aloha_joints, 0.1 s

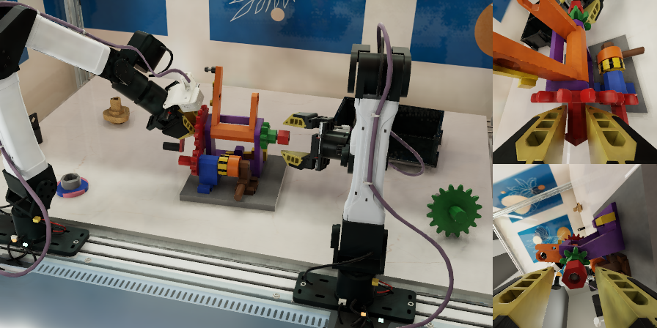R joints 4 108 32 60 -74 93, 317 -114 116, 18 98 -8, -32 -2 -95, 55. L joints -24 83 47 -14 28 61, 300 85 122, 34 -65 -68, -92 -7 -39, 22. Camera -816 -344 756, 82 23 -52, 27 -96 0
[-0.423, 1.448, 0.829, -0.246, 0.485, 1.071, 0.24, 0.076, 1.876, 0.561, 1.049, -1.287, 1.630, 0.59]

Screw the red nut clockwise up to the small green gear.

[-0.423, 1.448, 0.829, -0.246, 0.485, 1.071, 0.00, 0.077, 1.869, 0.564, 1.042, -1.286, 1.625, 0.60]
